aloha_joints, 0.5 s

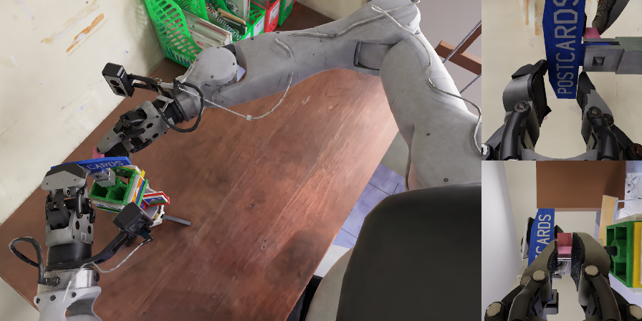R joints -11 -24 7 -99 80 -9 24, 527 -140 390, 55 83 1, 0 0 -100, 13. L joints -18 -60 26 -93 82 23 3, 535 -79 420, 47 -88 0, -1 0 -100, 27. Camera 229 -14 903, 12 -34 -93, -94 -34 0
[-0.320, -1.038, 0.457, -1.624, 1.434, 0.403, 0.046, 0.22, -0.184, -0.413, 0.130, -1.723, 1.398, -0.150, 0.422, 0.11]

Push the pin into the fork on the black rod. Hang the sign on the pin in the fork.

[-0.320, -1.038, 0.457, -1.623, 1.434, 0.402, 0.045, 0.00, -0.186, -0.414, 0.130, -1.734, 1.395, -0.150, 0.401, 0.00]
